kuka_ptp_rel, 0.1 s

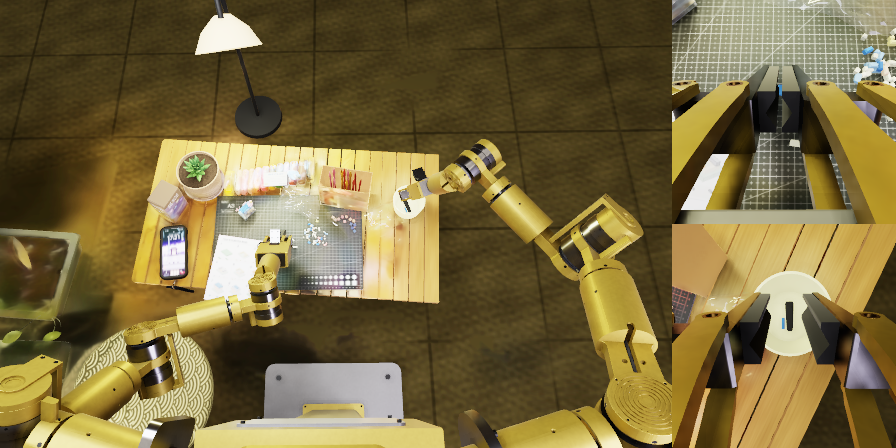R joints -33 65 37 -57 46 72 20, 612 -230 126, 32 12 -94, 34 -94 0, 25. L joints 55 94 -21 -58 4 72 -83, 521 146 31, 57 1 -82, 1 -100 0, 3. Camera 71 -33 1379, 34 1 -94, -1 -100 -2

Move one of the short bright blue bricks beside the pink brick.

R: GRIP(25.7)
L: PTP_REL {A1 -0.08, A2 0.12, A3 -0.05, A4 -0.43, A5 0.00, A6 0.60, A7 0.06}
L: GRIP(0.0)
